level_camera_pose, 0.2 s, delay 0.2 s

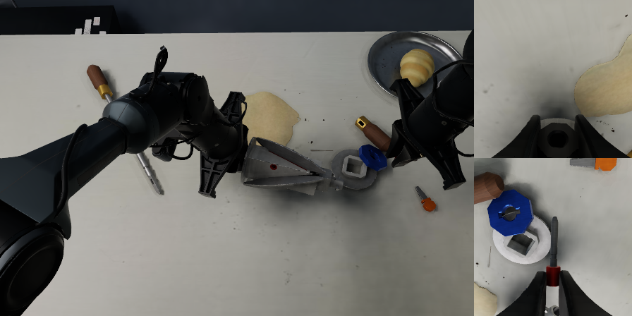R 240 521 298, -16 99 0, 26 5 -97, 9. L 2 580 327, 35 93 14, 28 -25 93, 26. Camera 640, 0 87 49, 100 0 0
R560630324484599500526505403009 L501645332535593514528475593026

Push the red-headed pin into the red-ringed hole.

R540619318456589510552535422000 L502643333531594513526478594000
